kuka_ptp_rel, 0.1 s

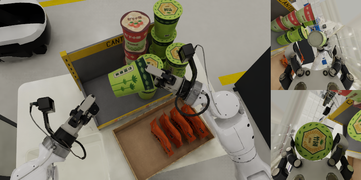R joints -72 -72 78 -117 8 24 33, 494 -56 401, 65 75 13, 34 -15 -93, 115. L joints 86 -63 -90 -123 -20 19 -37, 452 116 383, 64 -76 11, -29 -10 95, 103. Camera 196 63 897, 44 -13 -89, -28 -96 0

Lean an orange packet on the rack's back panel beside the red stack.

R: PTP_REL {A1 3.47, A2 3.15, A3 -0.10, A4 1.63, A5 -0.66, A6 1.09, A7 3.17}
R: GRIP(74.8)
L: PTP_REL {A1 -1.84, A2 2.66, A3 1.21, A4 -0.95, A5 0.03, A6 5.45, A7 -1.45}
L: GRIP(103.0)
